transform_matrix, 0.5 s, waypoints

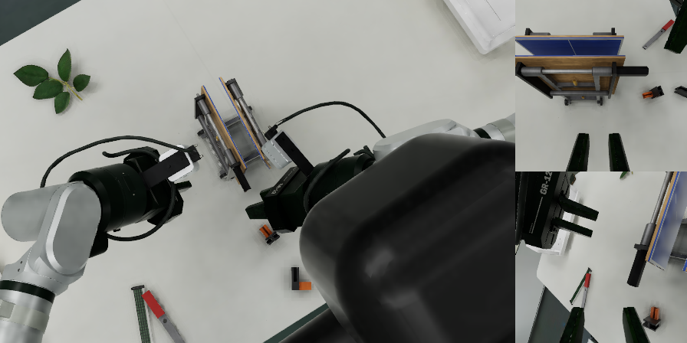R 236 17 200, 39 69 -62, 24 -72 -65, 34. L 345 105 182, -6 -61 -79, -99 11 -1, 17. Camera 156 80 1167, 13 -9 -99, -56 -83 0
right matrix: 0.891 0.238 0.386 0.236 -0.105 -0.719 0.687 0.017 0.441 -0.653 -0.616 0.200; gripper: 0.034
left matrix: -0.091 -0.994 -0.061 0.345 -0.781 0.109 -0.615 0.105 0.618 -0.008 -0.786 0.182; gripper: 0.017

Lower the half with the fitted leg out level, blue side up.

right matrix: 0.793 0.244 0.559 0.271 -0.015 -0.909 0.417 -0.012 0.609 -0.339 -0.717 0.224
left matrix: -0.090 -0.994 -0.062 0.345 -0.781 0.109 -0.615 0.105 0.618 -0.007 -0.786 0.182
